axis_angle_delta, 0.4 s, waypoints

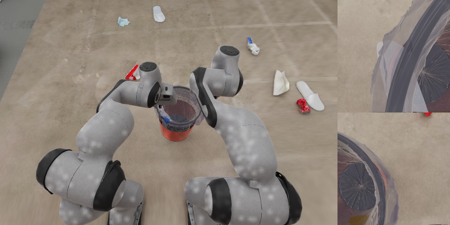R 408 -206 437, 2 7 -100, -1 -100 -7, 47. L 409 40 347, -1 -10 -100, -3 -99 10, 9. Camera -140 -13 1188, 52 0 -85, 1 -100 1

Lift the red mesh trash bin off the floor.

right position: 1.3 0.3 -0.2; rotation: 0.82 0.46 0.35 2.3; gripper: 4.6
left position: 1.2 -1.6 0.1; rotation: -0.01 0.00 1.00 1.8; gripper: 0.0
